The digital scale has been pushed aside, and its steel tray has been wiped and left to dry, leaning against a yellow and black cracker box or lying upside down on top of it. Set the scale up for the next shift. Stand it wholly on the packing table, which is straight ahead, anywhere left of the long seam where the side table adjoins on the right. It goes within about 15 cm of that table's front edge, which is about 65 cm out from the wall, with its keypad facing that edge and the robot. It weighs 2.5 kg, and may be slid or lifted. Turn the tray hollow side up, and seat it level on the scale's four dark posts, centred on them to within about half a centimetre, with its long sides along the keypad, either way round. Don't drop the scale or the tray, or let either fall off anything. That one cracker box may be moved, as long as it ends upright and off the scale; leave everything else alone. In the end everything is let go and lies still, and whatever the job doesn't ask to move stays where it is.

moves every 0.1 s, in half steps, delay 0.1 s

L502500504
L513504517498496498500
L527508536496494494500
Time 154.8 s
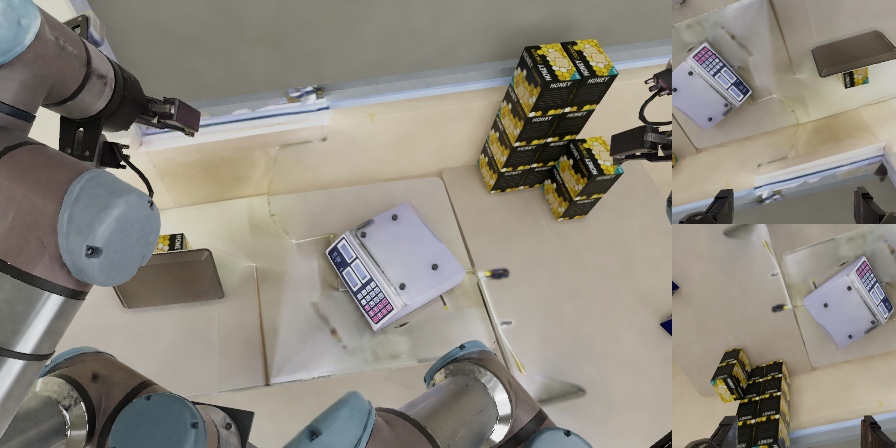C559 R608618346509587549401502515088 L443619361508587548401501516088

L547516560491488491500
L569526587489484487500
L590540611485478483500
L610558635480472482500
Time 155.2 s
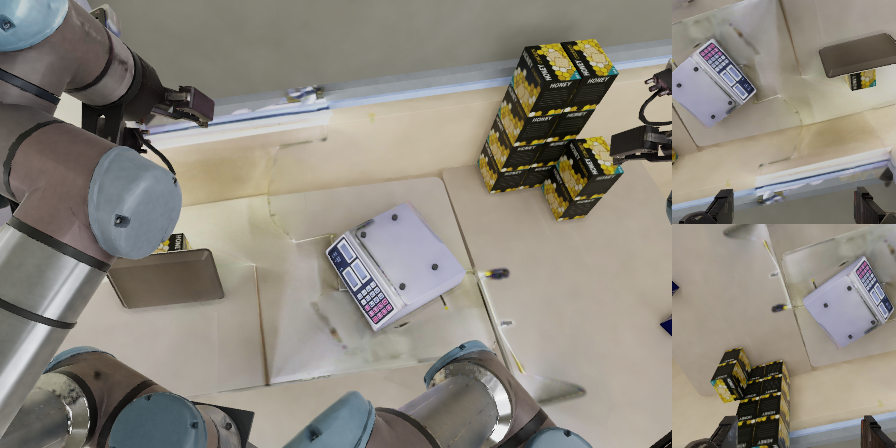C559 R608618346509587549401502515088 L448621367509588546401504511088

L629578656478468480500
L645604673474462478500
L658632684472458476500
L626610644476466482500
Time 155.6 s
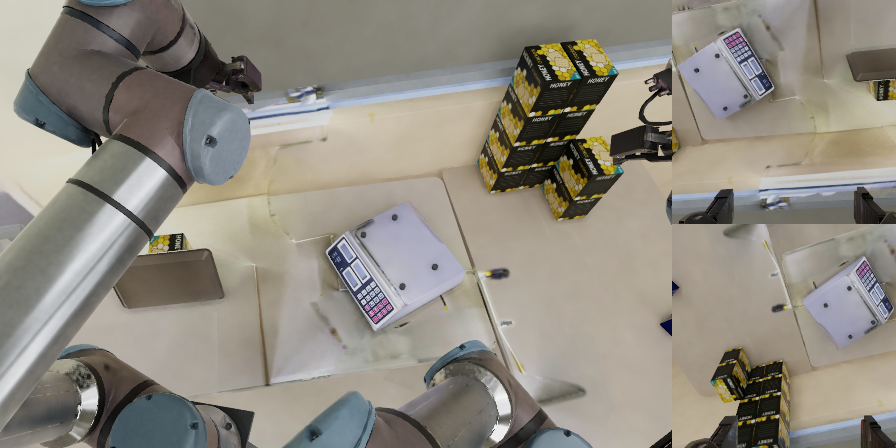C559 R608618346509587549401502515088 L462630385511591539401513498088

L633636648474464480500
L641666651472462480500
L612638619479468486500
L625674628475464484500
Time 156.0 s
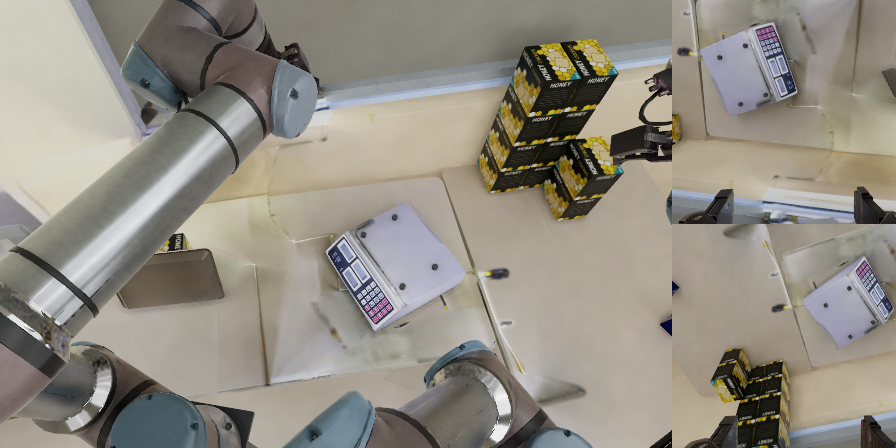C559 R608618346509587549401502515088 L478646404513594531404520481088

L633710629473458484500
L609676601477466488500
L619716604473462488500
L623752600471458488500
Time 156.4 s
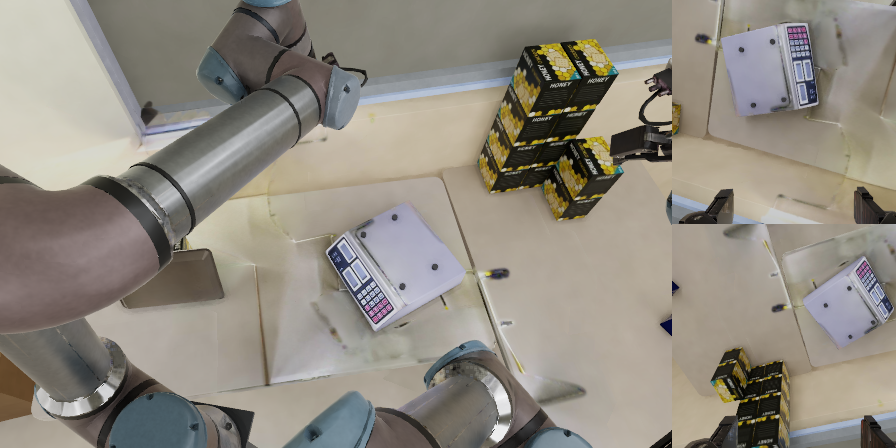C559 R608618346509587549401502515088 L493667418515596523410523464088

L597708576477466490500
L602746572473460490500
L572684548479470494500
L580724546475464494500
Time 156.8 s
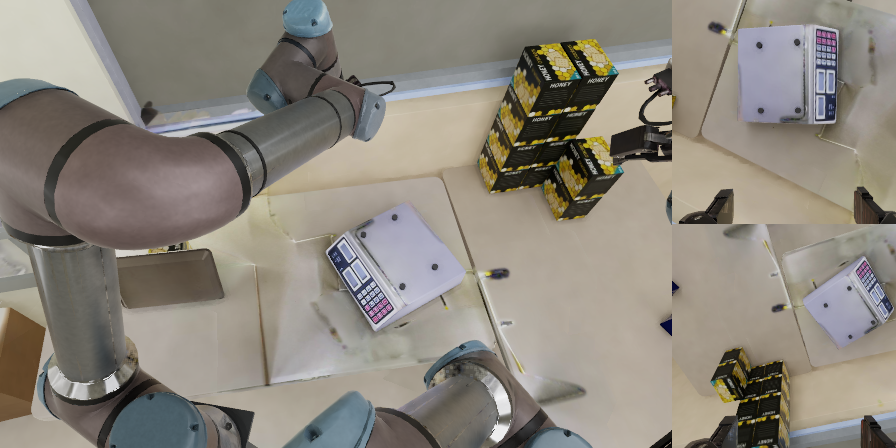C559 R608618346509587549401502515088 L505694429516598515417522448088

L581764537473460494500
L566718527477468494500
L566752517475464494500
L560770503474462496500
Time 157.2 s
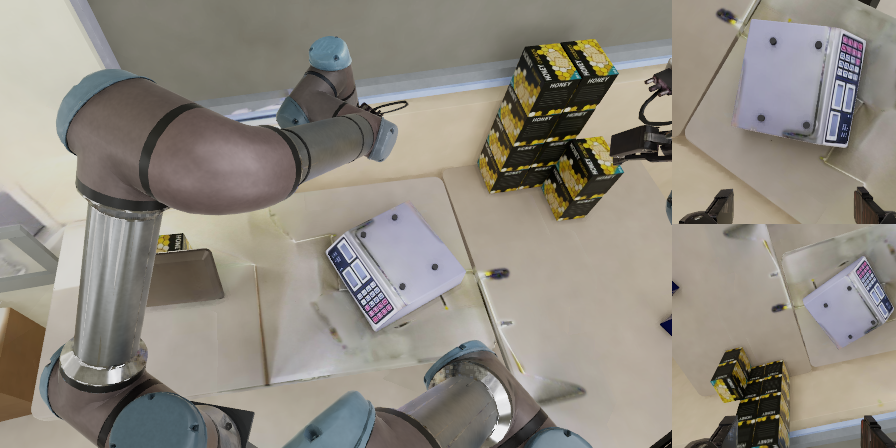C559 R608618346509587549401502515088 L514721434517598507427517434088

L546718498480470498500
L543736488478468498500
L536740477478466498500
L531748467476466500500
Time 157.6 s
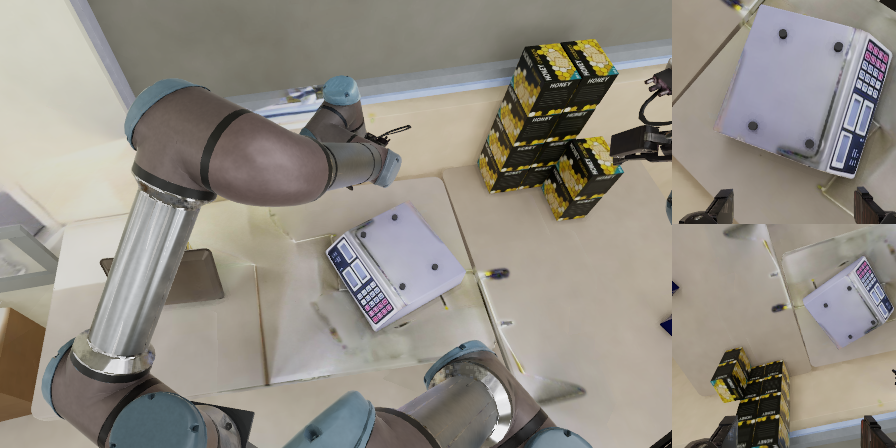C559 R608618346509587549401502515088 L520750434518598500437512423088

L527742460478466500500
L518718456480470502500
L513680459484474501500
L507632467488482501500
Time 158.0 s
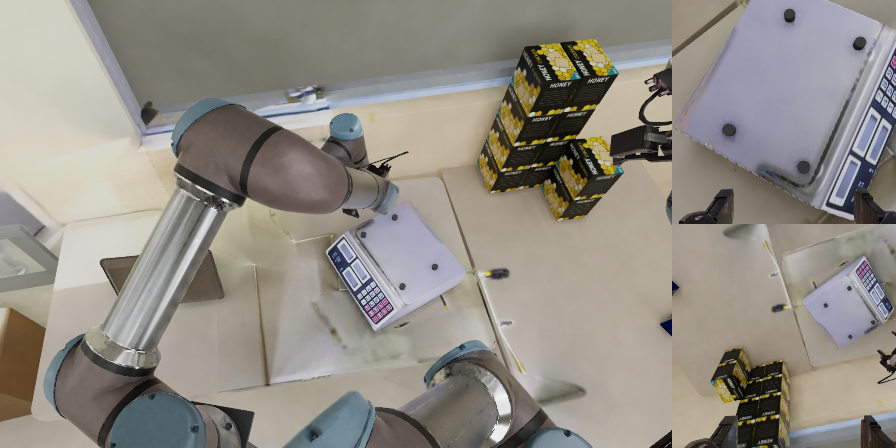C559 R608618346509587549401502515088 L523778430518598494448504415088

L504586478492488501500
L503550486494494500500
L503526492
L502514496
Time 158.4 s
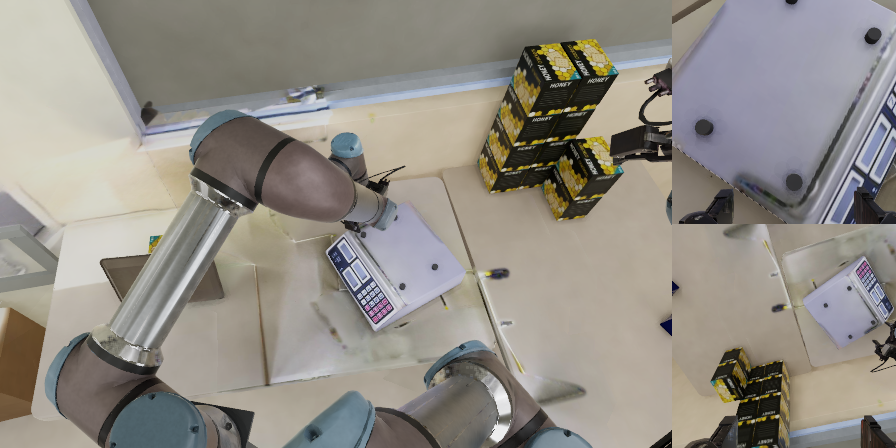C559 R608618346509587549401502515088 L524791426518598491453500412088

L502508498
L502504500
hold
hold
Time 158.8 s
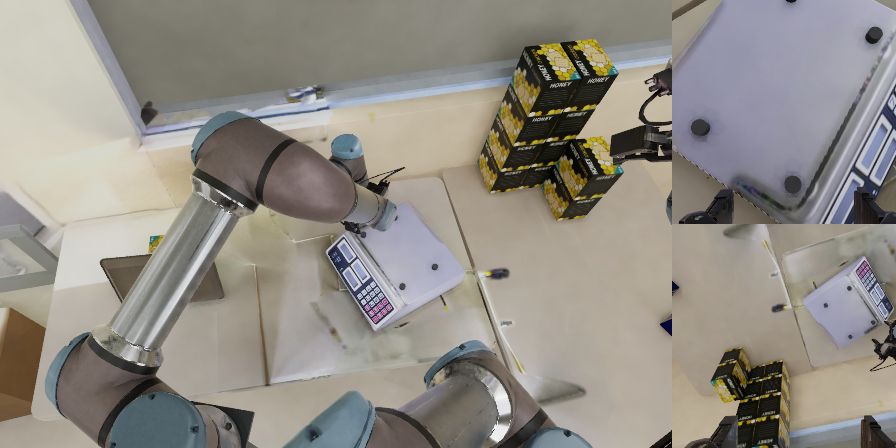C559 R608618346509587549401502515088 L524792426518598490454500411088

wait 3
R502502502
R507504507500504502500
R513510517500506506500
R523520530499512510500
R532530544497516514500
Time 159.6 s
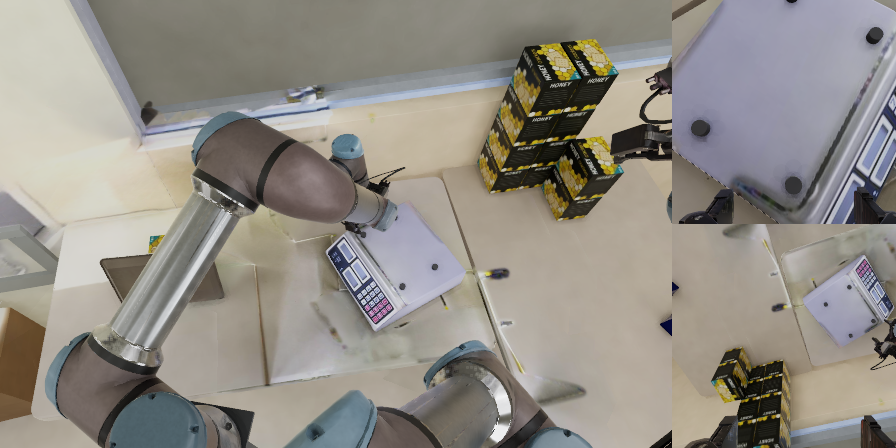C559 R608618346509587549401501516088 L524792426518598490454499411088

R541542557498522520500
R548554570496526524500
R553566584496532526500
R556580596495536531500
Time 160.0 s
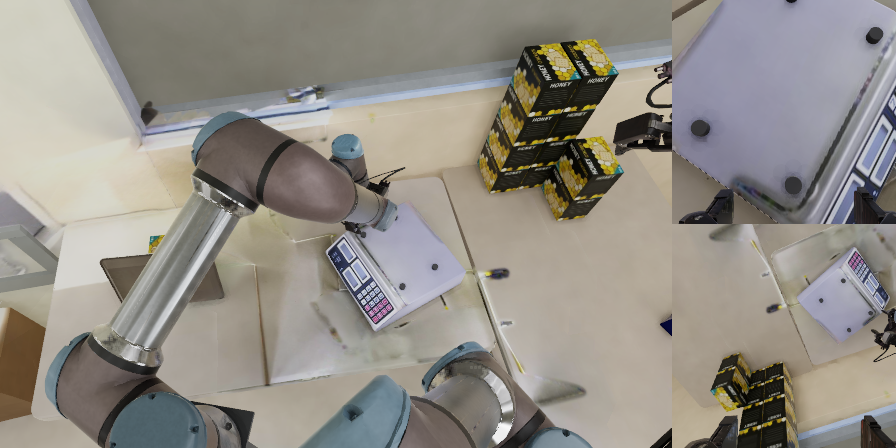C559 R613623353506588548403494524088 L524792426518598490454499411088

R557594606495540533500
R554612616493544535500
R550630624491548537500
R543648631489552539500
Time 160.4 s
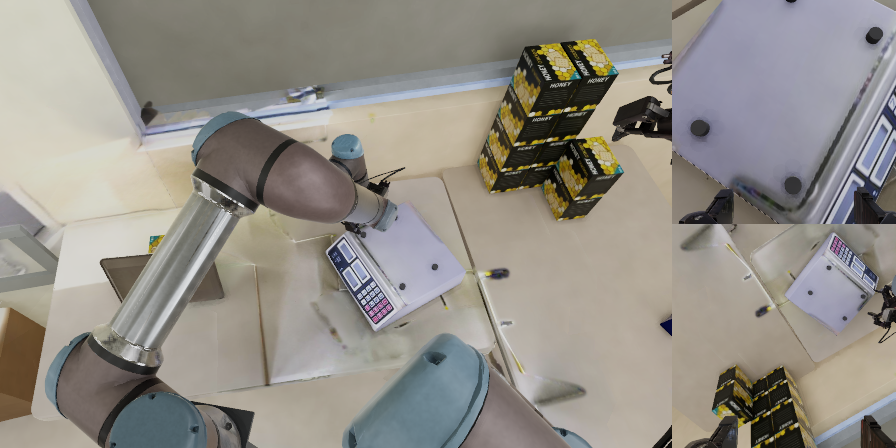C559 R619633365502589545410482539088 L524792426518598490454499411088

R533668636487556539500
R522686639485558539500
R509704638483560540500
R495720635481562540500
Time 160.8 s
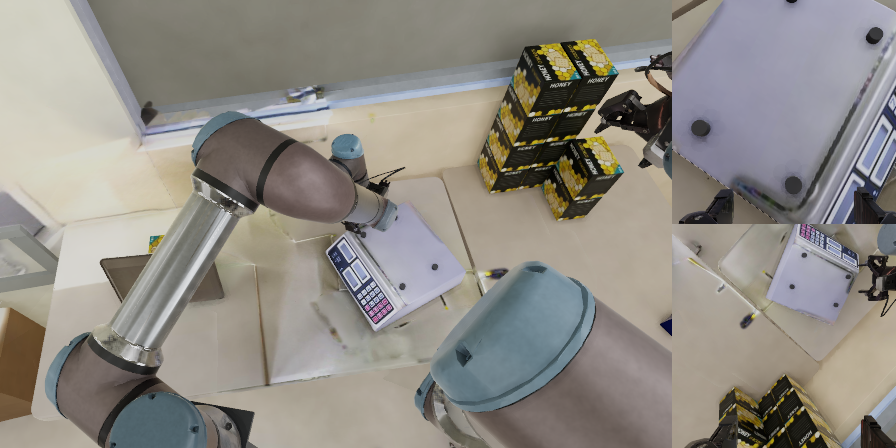C559 R624652381497591541425471559088 L524792426518598490454500411088

R490674601484548529500
R480684596482548530500
R467696591482550530500
R453722592480556530500
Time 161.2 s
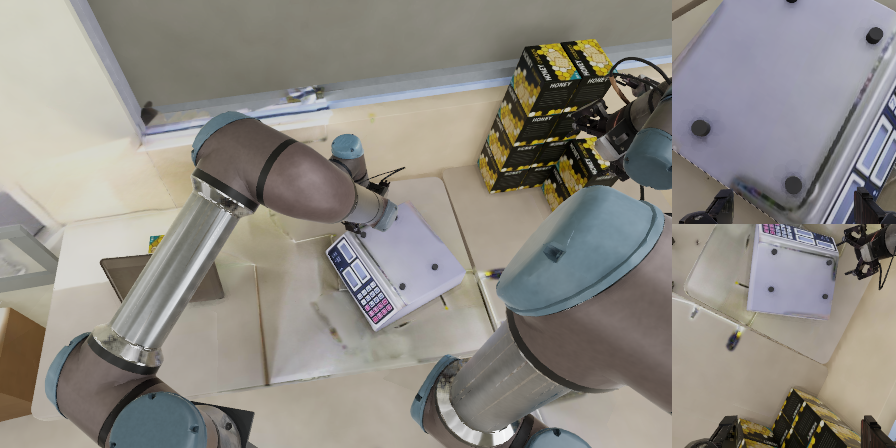C559 R623675395492593536445466576088 L524792426518598490454500411088

R439744589478562530500
R447694567482548524500
R436704555480550524500
R425714544480550522500
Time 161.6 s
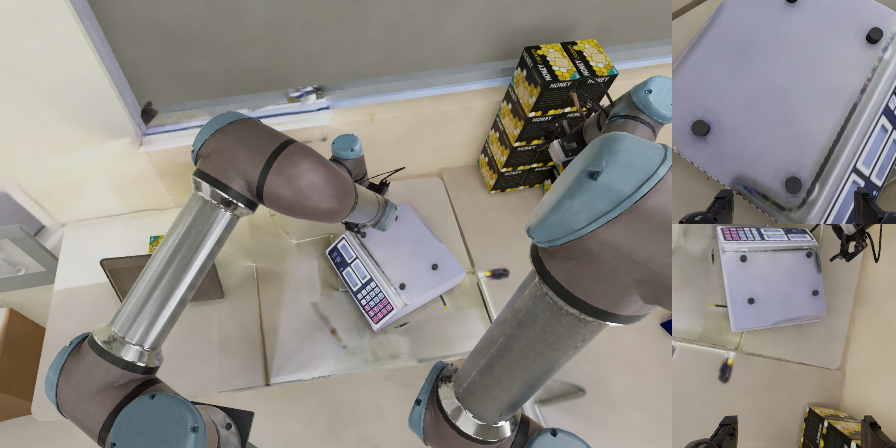C559 R618700406488595530468467589088 L524792426518598490454500411088

R413734537476556522500
R428686526481544518500
R419696515479546518500
R412700505479546516500
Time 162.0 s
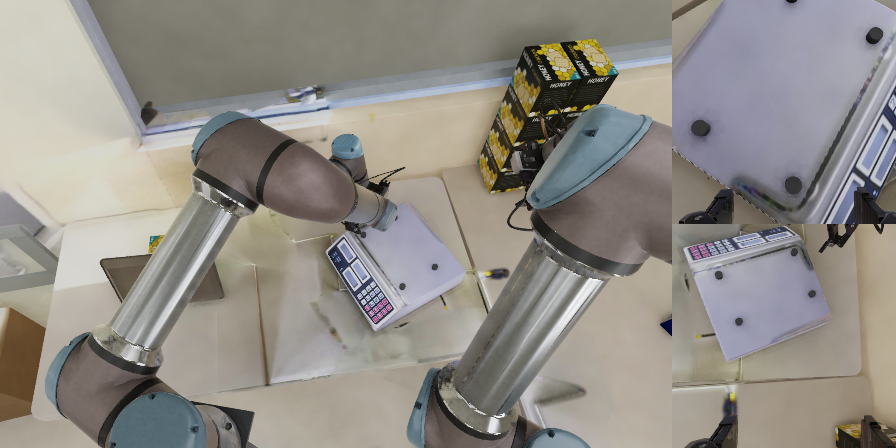C559 R609725411486596525490474596088 L524792426518598490454500411088

R401714496477550516500
R394722485477552516500
R391720473477552514500
R393710463477550512500
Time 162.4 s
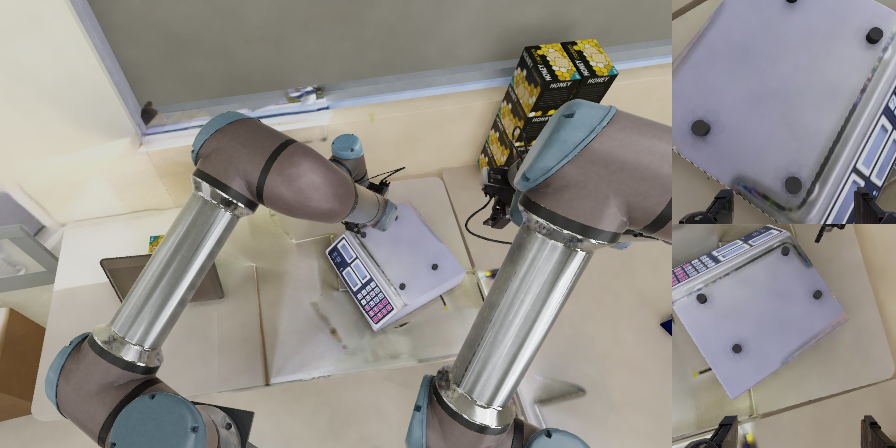C559 R598750411484597519511482598088 L524792426518598490454500411087

R396696454479548512500
R404678450479544510500
R413658447483538507500
R423636448484534505500
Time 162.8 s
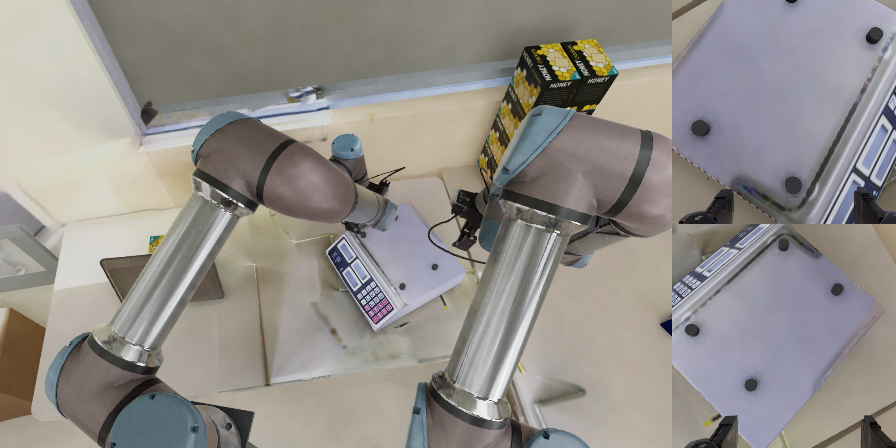C559 R586773407482597514532492595088 L524792426518598490454500411087

R436614453486528505500
R449590460488522503500
R463564469492516503500
R476542480494510500500
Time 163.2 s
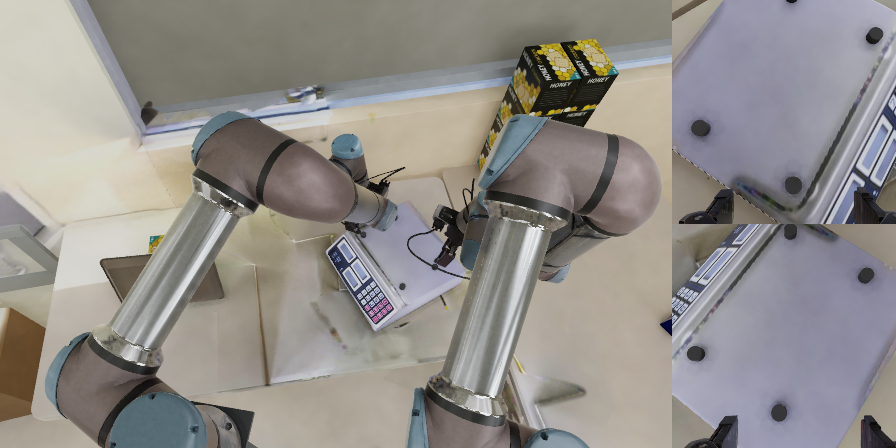C559 R578787401482598511543498590088 L524792426518598490454500411087

R487524487496506500500
R493514493
R496508496
R498504498
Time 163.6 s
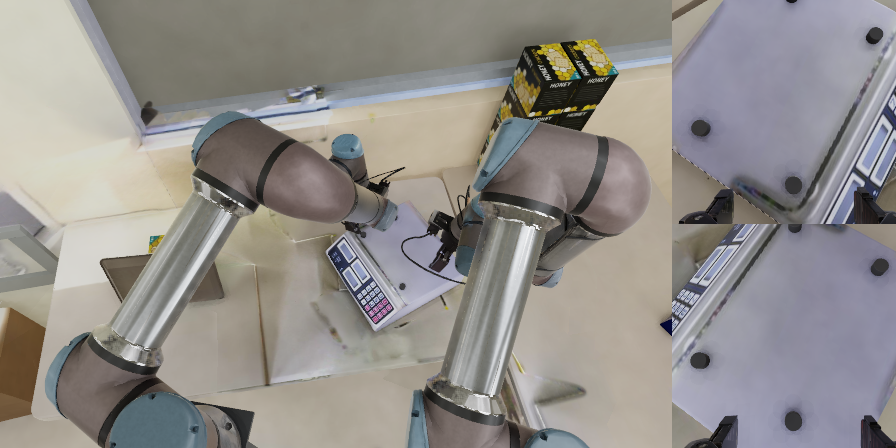C559 R576791399482598510546500589088 L524792426518598490454500411087

hold
hold
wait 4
R504510500502500500460 L500512498500500500460
R506518498502500500460 L500524498500500500460
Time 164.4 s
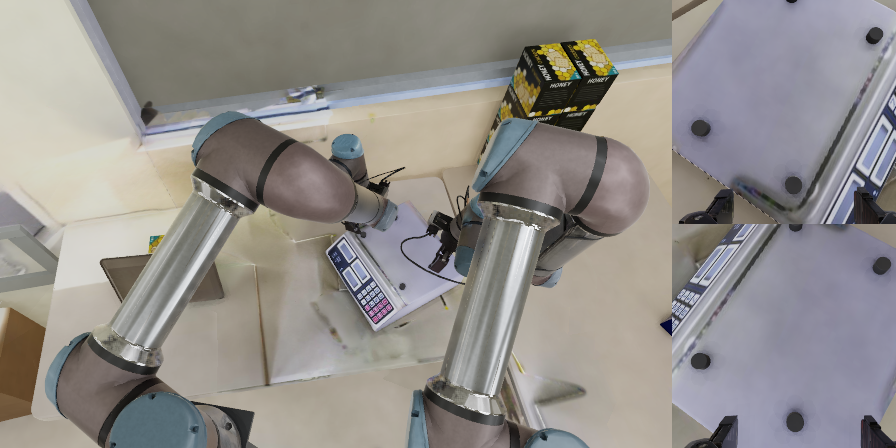C559 R575792399482598509546500589088 L524792426518598490454500411087

R508526497502500500460 L500532496500498500460
R510528497 L500538496
R510528497500502500460 L500538496500498500460
R508526497500502500474 L500536496500500500476
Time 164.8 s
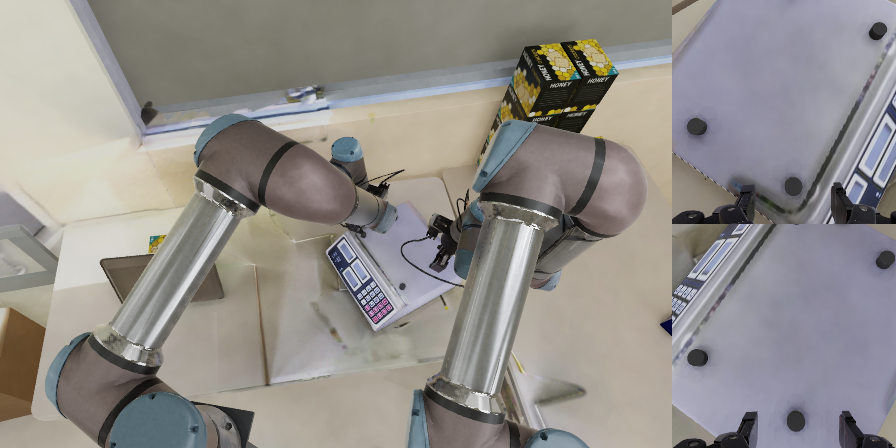C559 R576794399482598510546500589055 L524795426518598490454500411053

R508522497500502500488 L500532496500500500488
R506522498500502500488 L500530496500500500488
R504522500500500500494 L500528498
R504522500 L502526498
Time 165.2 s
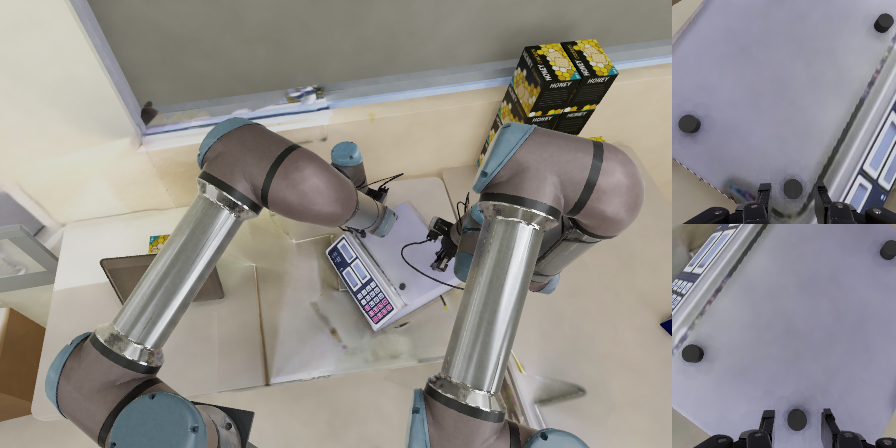C559 R577797398482598510547500588036 L524799426518598490454500411035

R502520502 L502524498
R502518502 L502522498
R502516502 L502520498
R502516502 L500518498
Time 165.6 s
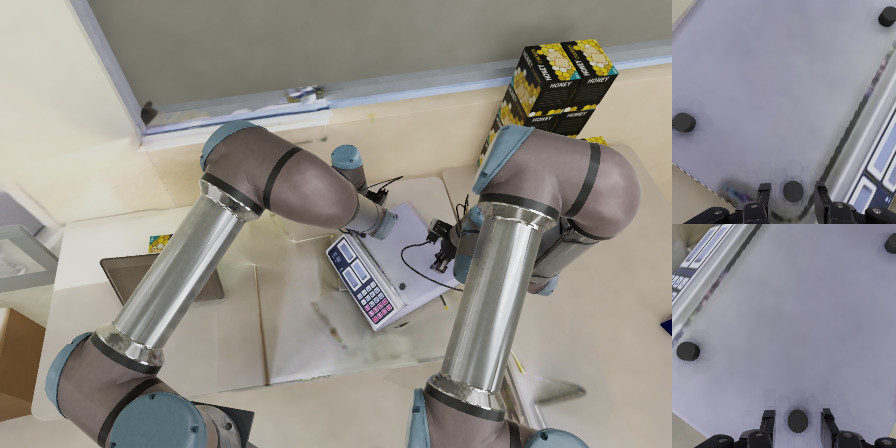C559 R577800398482598509547500588036 L524801426518598490454500411035

R502514500 L500516498
R502512500 L500516498
R502512500 L500514500
R502510502 L500514500
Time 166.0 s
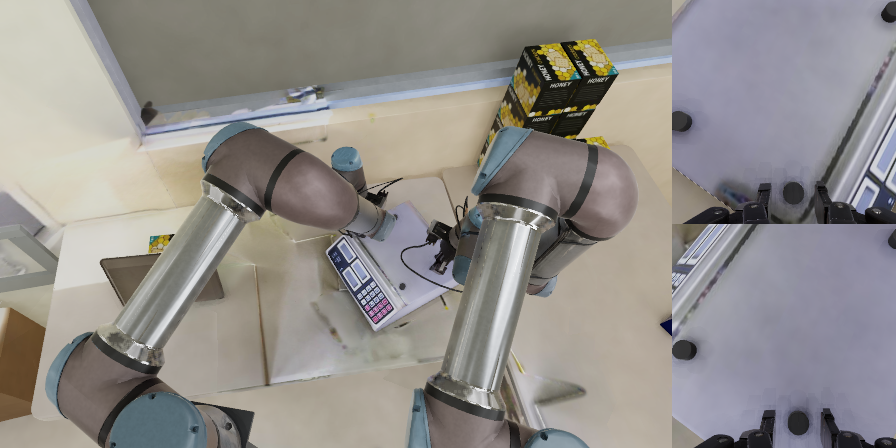C559 R577802398482598509547500588036 L524803426518598490454500411035

R502510502 L500512500
R502508502 L500510498
R502508502 L500510498
R502506502 L500510498
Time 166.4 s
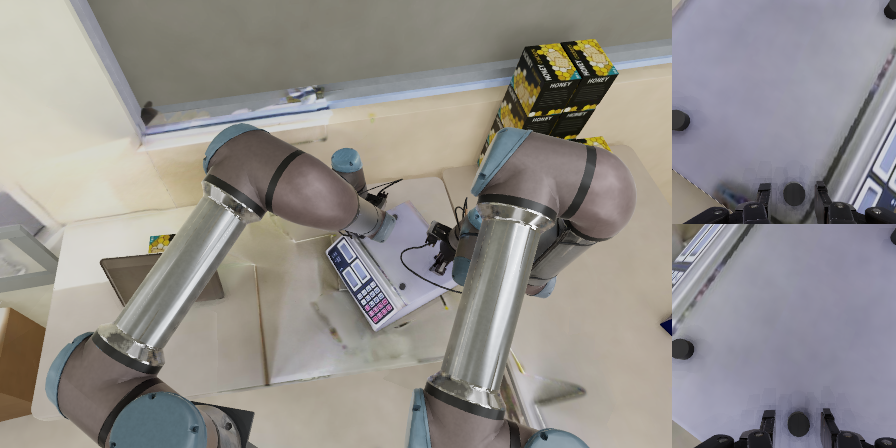C559 R577803398482598509547500588036 L524804426518598490454500411035

R502506502 L500510498
R502506500 L500510500
R502508500 L500510500
R502508500 L500510500
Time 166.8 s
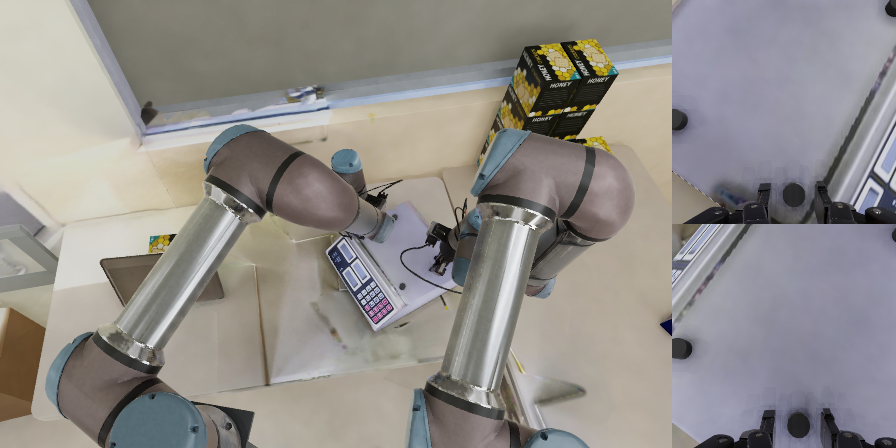C559 R577804398482598509547500588036 L524805426518598490454500411035

R502508502 L500510500
R502508502 L500510498
R502506502 L500508498
R502504502 L500506498
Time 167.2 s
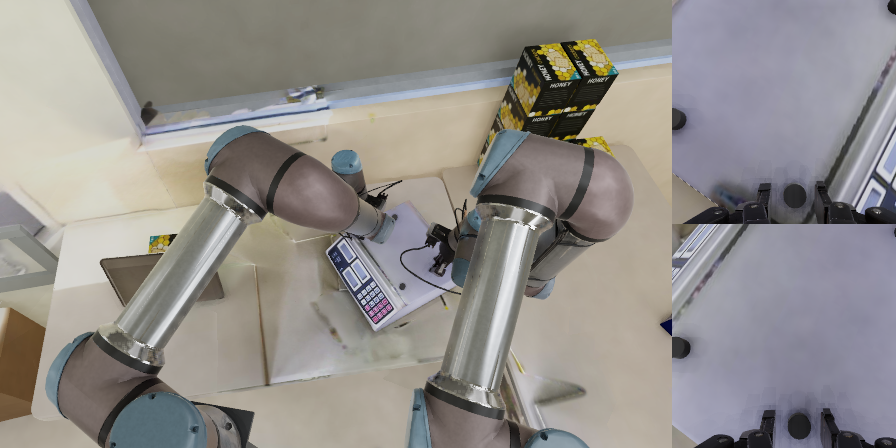C559 R577805398482598509547500588036 L524806426518598490454500411035

L500506498
L500504500
hold
hold
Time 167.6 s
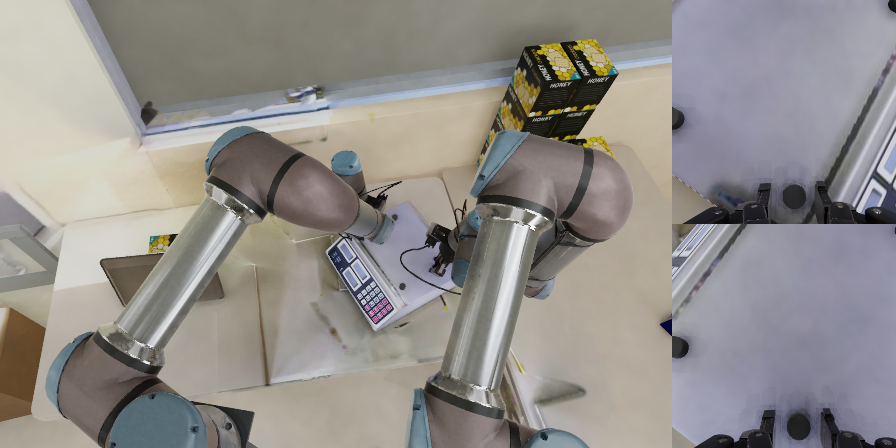C559 R577805398482598509547500588036 L524807426518598490454500411035

hold
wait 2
R500498498500500500465 L500498500500500500465
R498498498500500500465 L500498500500500500465
R498496498500500500465 L500496500500500500465
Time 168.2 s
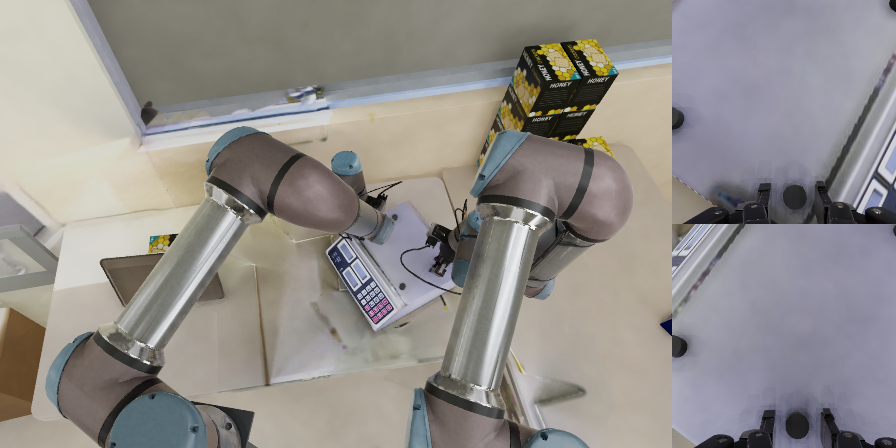C559 R577805398482598510547500588036 L524807426518598490454500411035

R498496498 L500496500
R500494500500500500475 L500494498500500500477
R500494500500500500483 L502492502502500500481
R500490502500500500483 L502490502502500500481
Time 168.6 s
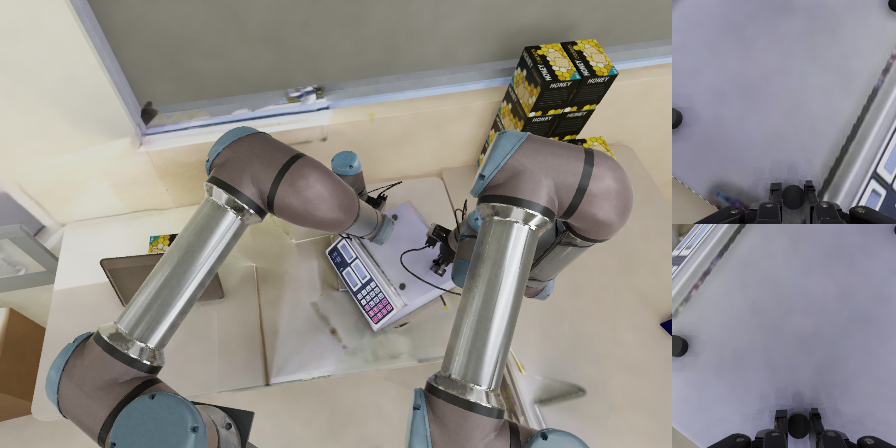C559 R577805398482598509547500588018 L524807425518598490454499411018

R500488502500500500482 L502488502502500500481
R500480504 L502480504
R500472506 L502472504
R495472508502496500490 L492470499502496498490
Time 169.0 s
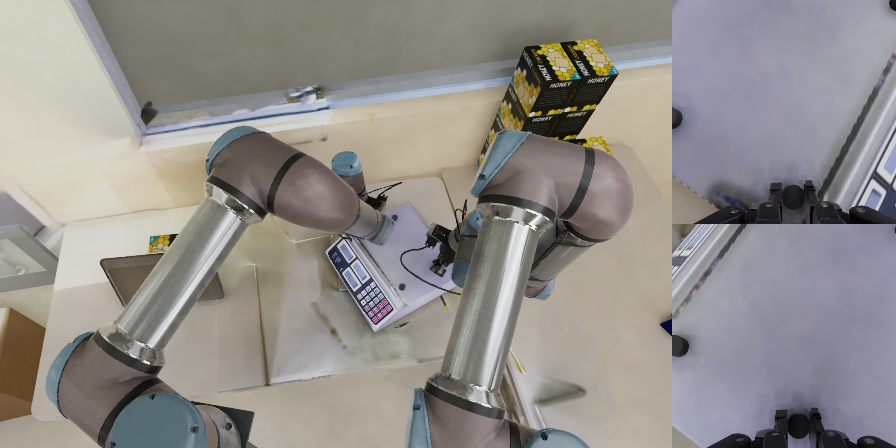C559 R577804398482598509547501588018 L524806425518598490454499411018

R489472509502492500490 L481470494500492498490
R483474511502488500490 L473472488500488498490
R483480511502490500490 L475478490500488498490
R481484514502488500490 L473482488500486500490
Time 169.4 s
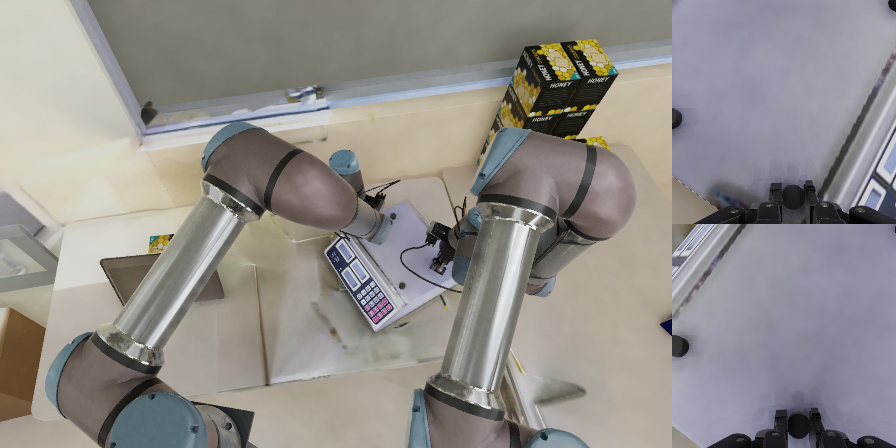C559 R576802398481598509544500590018 L522804424518598490456499410018

R479488514502486500490 L469488487502486500490
R475490516502484500490 L465490485502484500490
R475492518502484500490 L467490487502484500490
R473492518502484500490 L465492485502484498490
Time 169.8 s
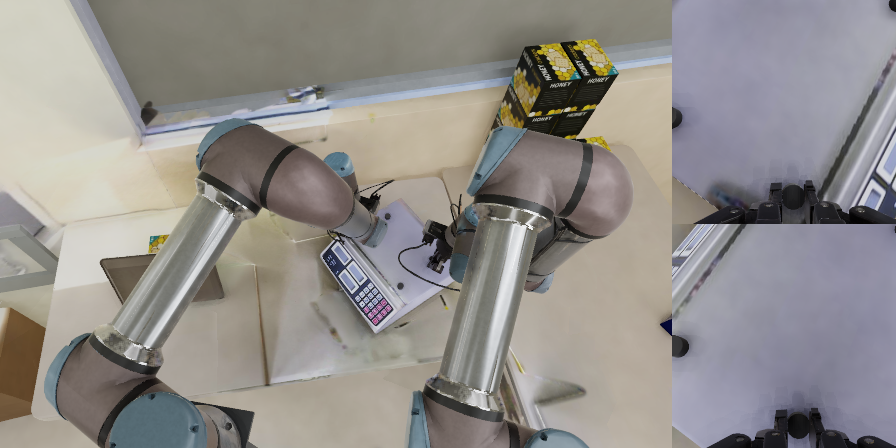C559 R573801399481598508540500592018 L518803422519598491462499408018

R473494518500484500490 L463492485502484498490
R471494518500482500490 L462492483502482498490
R469494519500482500490 L460492481502482498490
R475494516502486500490 L471492486500486498490
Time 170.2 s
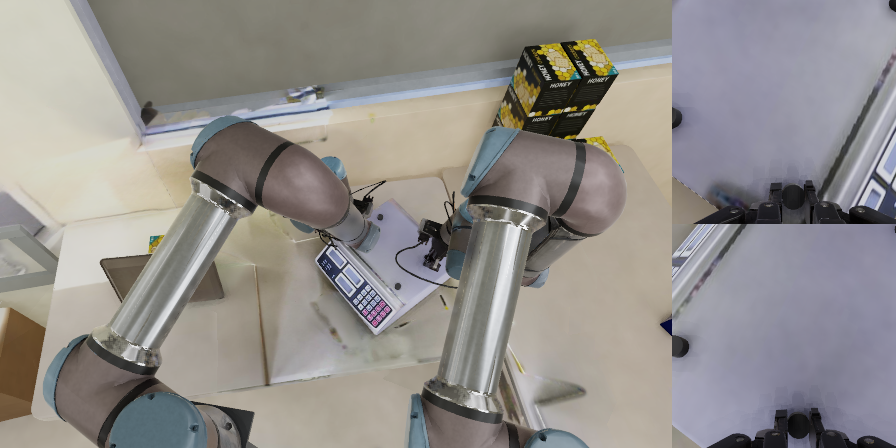C559 R570801400481598506533501594018 L514803419519598493468500405018

R475494516502484500490 L469492485500486500490
R473494516502484500490 L469492485500484500490
R471494518502482502490 L466492481502482500490
R467494519502482502490 L462492479502482500490
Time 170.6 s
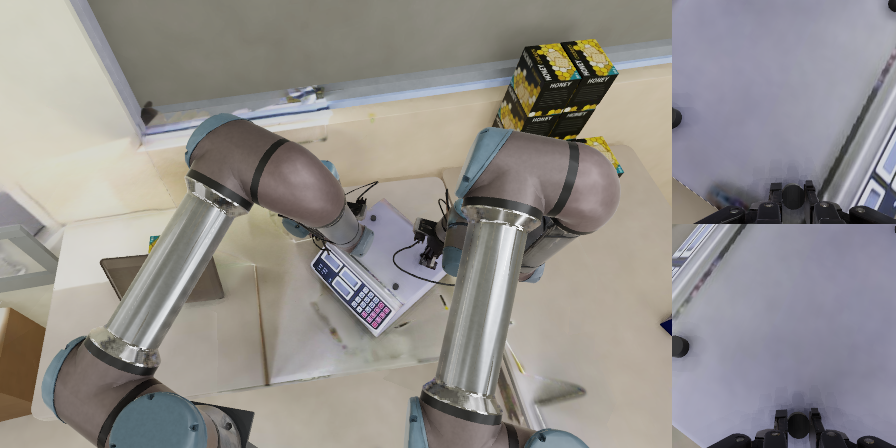C559 R567801401480598505527501596018 L510803417520598494474499403018

R471496516502484502490 L466492483502484498490
R469496517500484500490 L466494481502484498490
R467496517500482500490 L466494481502482498490
R465496517500482500490 L464494479500482498490
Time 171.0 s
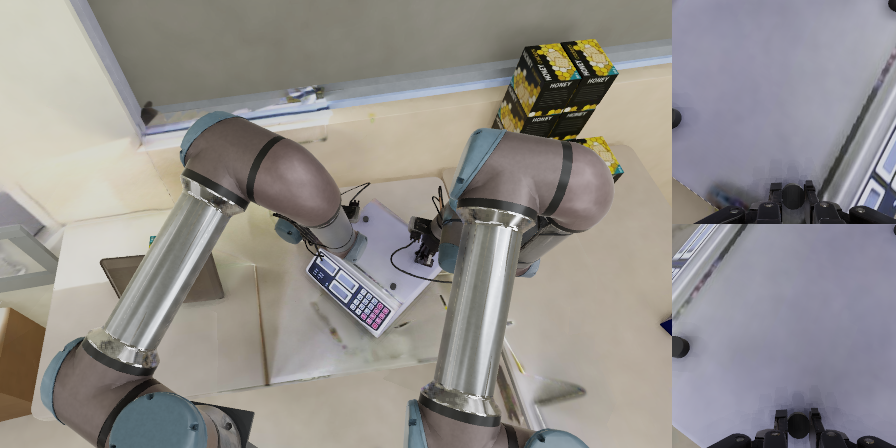C559 R564800403479598504520500598018 L505803414520598496481500402018

R463498517500480500490 L462494477500480500490
R465498515502482500490 L464494479500482500490
R463498515502480500490 L464494477502482500490
R463498515502480500490 L464492477502482500490
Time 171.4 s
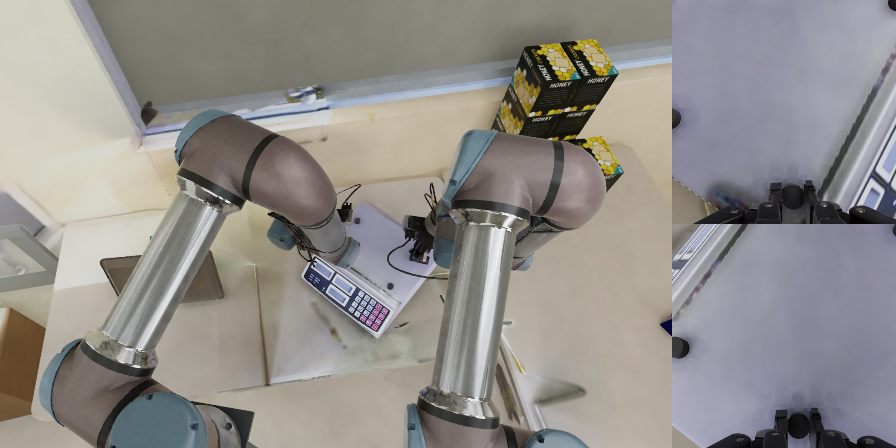C559 R560800404479598502513500599018 L501803411520598497489499401018

R461498515500480500490 L464492477502480498490
R459498515500480500490 L462492477502480498490
R461498515500480500490 L464492477502480498490
R459498515500480500490 L464492477502480498490
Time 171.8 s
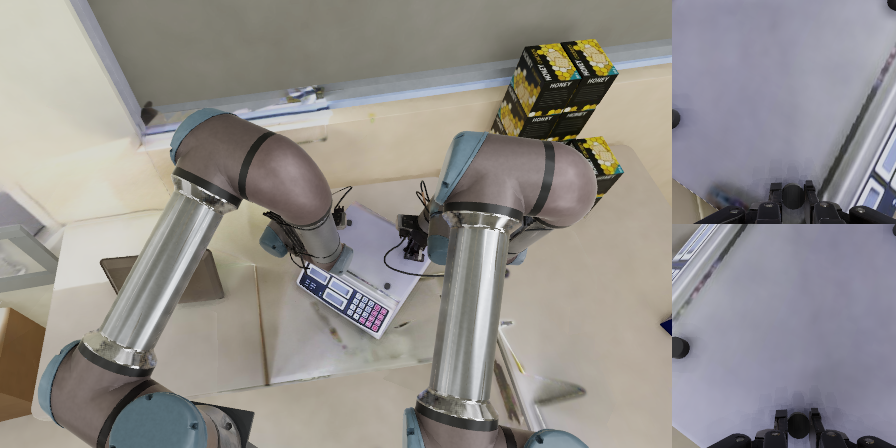C559 R556800406479598501505500600018 L496803408520598499497499400018

R457500516500480500490 L464494477502480500490
R457500516500480500490 L464494477502480500490
R455500516500480500490 L464494475502480500490
R457498516500480500490 L466494477502480500490
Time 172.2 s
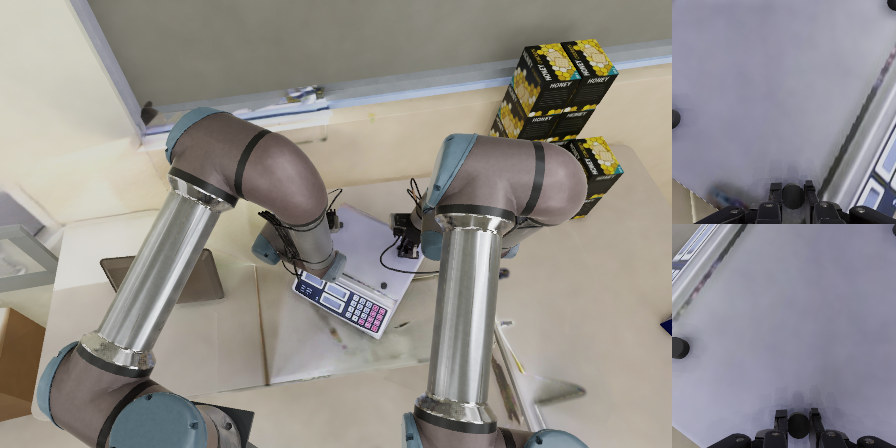C559 R551800407479598499496500600018 L491803404520598501505500400018

R455498516500480502490 L466492477502480498490
R455498516500480502490 L466492477500480498490
R453498514500478502490 L466492475500478498490
R451498514502478500490 L464494475500478498490
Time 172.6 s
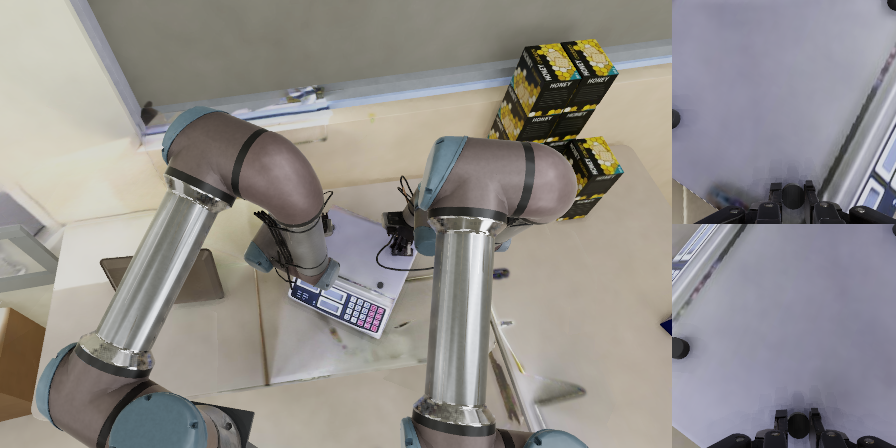C559 R546800409479598497488501599018 L487803401520598502513500401018

R455498514502480500490 L468494477502480500490
R453498514502480500490 L468494477502480500490
R453498514500480500490 L468494477502480500490
R451500514500480500490 L468494475502480500490
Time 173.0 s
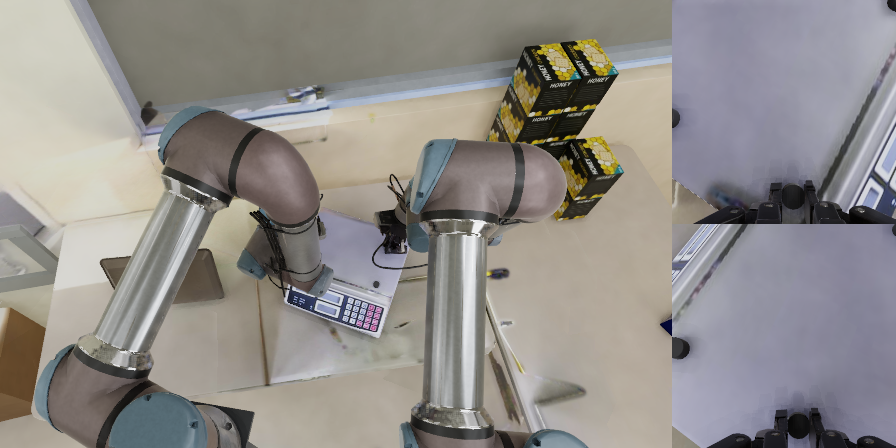C559 R541800410480598496480500598018 L482803397520598504522499402018

R449500512500478500490 L468494475502480498490
R453500512500480500490 L472494478502482498490
R453498512500480500490 L472494478502482498490
R453498510500480500490 L472494476502480498490
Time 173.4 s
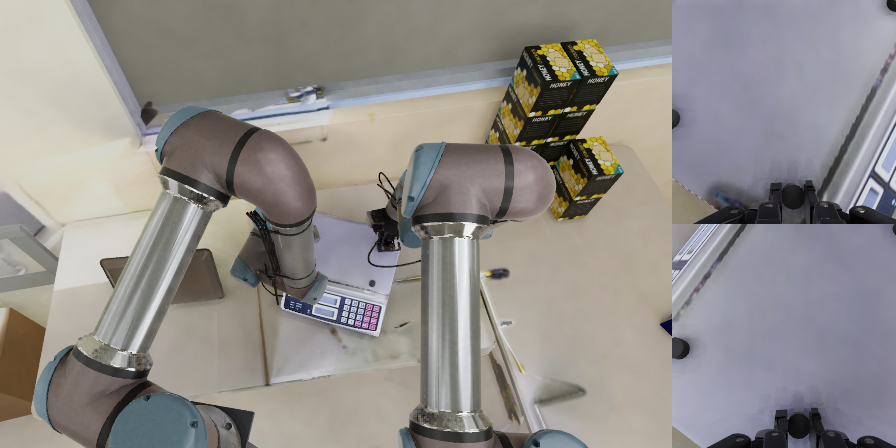C559 R536800412480598494472500596018 L478802394519598506530500405018

R451498510500480502490 L472496476502480500490
R449500510500480502490 L470496474502480500490
R453500510500482502490 L474496478502482500490
R452500508500482500490 L474496478502482500490
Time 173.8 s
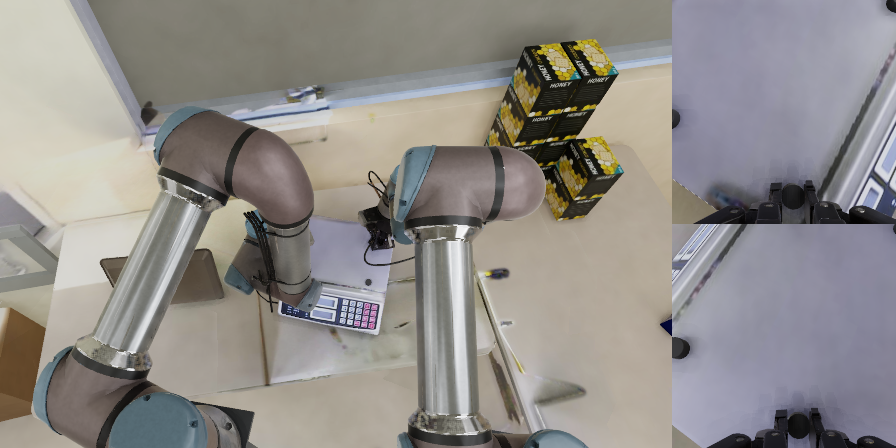C559 R531800413481598493464500593018 L475802391519598508537500407018

R451500508500482500490 L474496478500482498490
R449498508500480500490 L474496476500480498490
R447498508500480500490 L474496476500480498490
R454498508500482500490 L478496480502484498490
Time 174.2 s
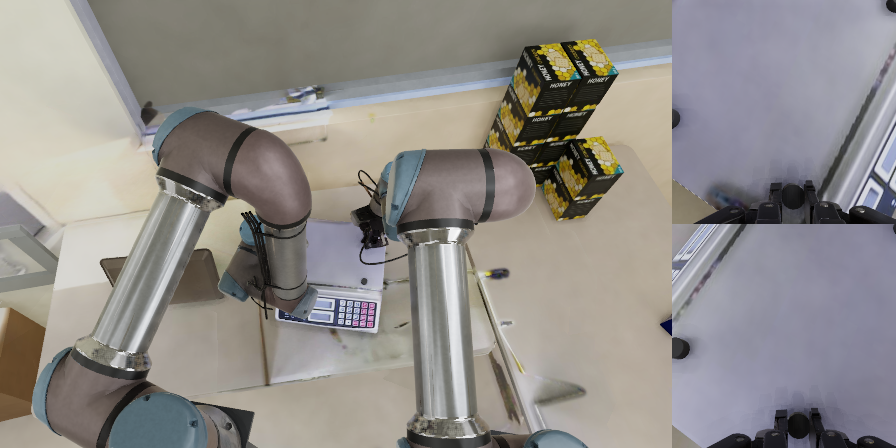C559 R526800414481598491457500590018 L471802387518598509544500410018

R454498508500482500490 L478496482502484500490
R454500508500482500490 L478498482502484500490
R450500506500482502490 L476498480502482500490
R448500506500482502490 L476498478502482500490
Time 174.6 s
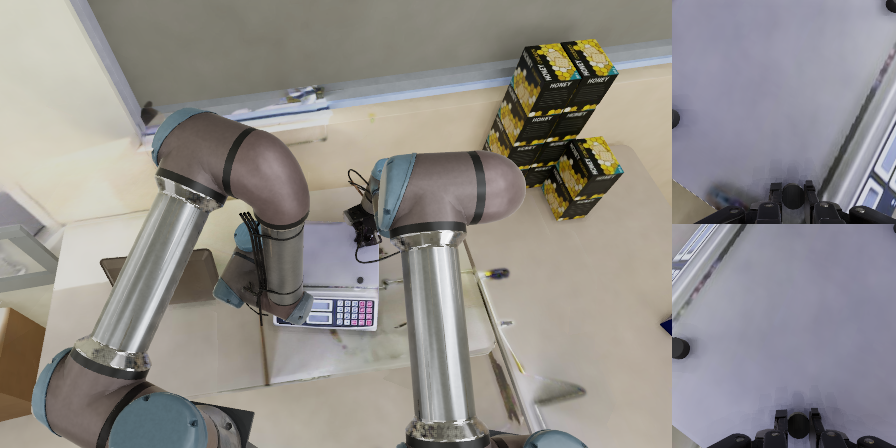C559 R521800415482598490451500587018 L468802385517598510551500414018

R448498506500482502490 L476496480502482498490
R450498506500482500490 L478496480502482498490
R452498506500484500490 L480496482502484498490
R456498506500484500490 L483496483502484500490
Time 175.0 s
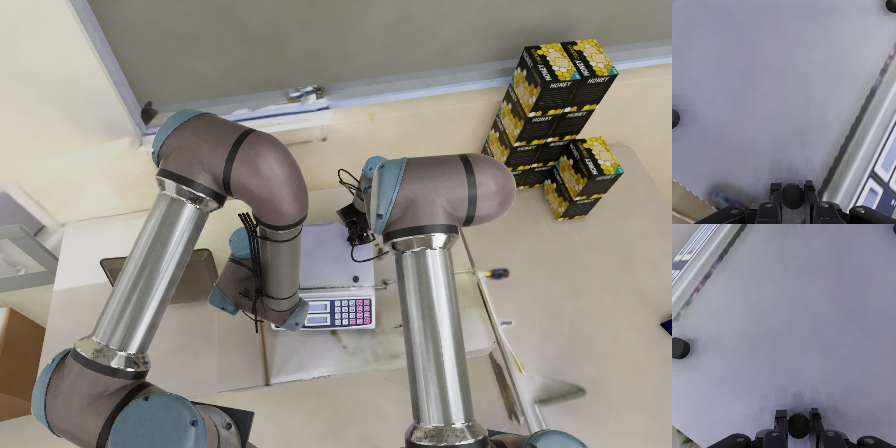C559 R515800416483598489444500583018 L465802382517598512557500418018

R462498503500486500490 L485496487500486500490
R466502503500488500490 L487498489500488500490
R468504503500490500490 L489500491500490500490
R472506502500490500490 L489502493502490498490
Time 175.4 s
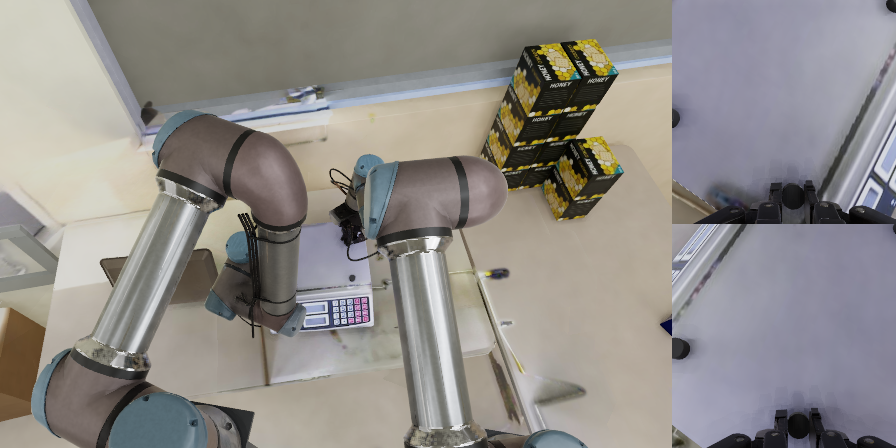C559 R511800416484598488440500580018 L463802379516598512562500421018

R472506502500490500490 L491504493502492498490
R476506500500492502490 L492504495502492498490
R478504500498492502490 L494502495502494500490
R480504500498494502490 L494502497502494500490
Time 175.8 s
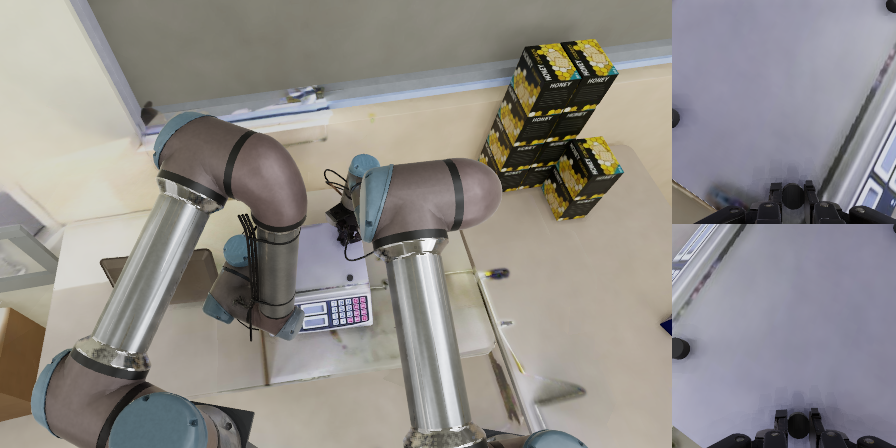C559 R508801417484598487437500578018 L462803378516598513564500423018

R480504500498494500490 L494502497
R484502499 L496500498
R488504499 L498502500
R490506501 L500504502
